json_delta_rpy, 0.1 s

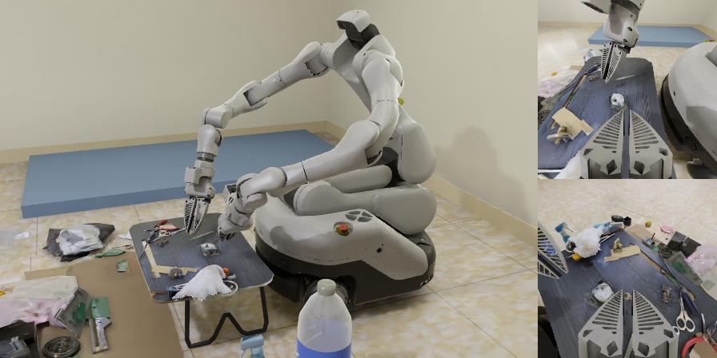R 592 -20 71, 33 39 -86, 75 -67 -1, 18. L 513 120 91, 4 -68 -73, -100 -6 0, 10. Base. Camera 959 1651 872, -34 -88 -34, -93 36 0

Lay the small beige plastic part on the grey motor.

{"right": {"position": {"x": -6.3, "y": 3.3, "z": 3.5}, "rotation": {"roll": 0.0, "pitch": 0.0, "yaw": 3.8}, "grip": 0.11}}
